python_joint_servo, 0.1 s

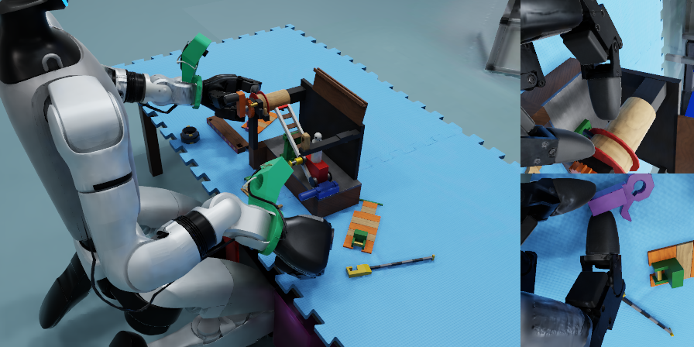R joints 6 -26 15 -9 -24 52 -11, 280 -201 25, 22 41 -89, 88 -47 -1, 10, tips 8 78 123, 5 97 116, -42 46 51. L joints -20 31 -27 32 -51 -4 -11, 357 94 143, 8 -98 20, -100 -7 4, 19, tips -4 -75 127, -5 -101 122, -46 -48 60. Camera -94 -681 655, 41 67 -62, 85 -53 0
right.servo_j([0.099, -0.454, 0.256, -0.164, -0.415, 0.907, -0.187])
right.gripper.move(0.010)
right.move_thumb(0.008, 0.078, 0.123)
right.move_index(0.005, 0.097, 0.116)
right.move_middle(-0.042, 0.046, 0.051)
left.servo_j([-0.355, 0.546, -0.464, 0.558, -0.893, -0.072, -0.200])
left.gripper.move(0.019)
left.move_thumb(-0.004, -0.075, 0.127)
left.move_index(-0.005, -0.101, 0.122)
left.move_middle(-0.046, -0.048, 0.060)

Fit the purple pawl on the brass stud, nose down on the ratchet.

right.servo_j([0.134, -0.480, 0.203, -0.154, -0.399, 0.870, -0.192])
right.gripper.move(0.000)
left.gripper.move(0.025)
left.move_thumb(-0.004, -0.076, 0.127)
